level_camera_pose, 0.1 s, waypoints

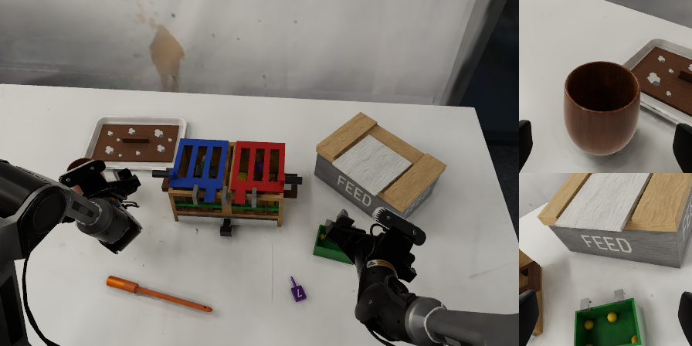R 193 686 431, 10 47 88, 86 40 -32, 99. L -350 739 575, -50 42 75, 83 -1 56, 99. Camera 821, 0 77 64, 100 0 0
R548672358510547588586540468099 L412685394450542575583499556099

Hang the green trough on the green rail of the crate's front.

R541684353517551584593520469099 L412684392450543575583499556100
